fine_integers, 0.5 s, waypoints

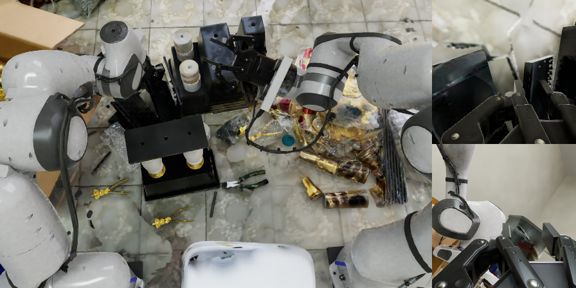R 508 28 372, 26 89 37, 69 -44 58, 45. L 603 225 65, 13 -9 -99, 33 -93 13, 25. Camera -31 41 1134, 36 -1 -93, -7 -100 -2
50781,2847,37206,-8463,-12723,-21463,4480,60253,22479,6502,29811,5247,1734,2485

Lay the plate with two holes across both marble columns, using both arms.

50785,2843,37218,-8456,-12705,-21471,4540,59218,20817,8492,29733,5288,1105,0
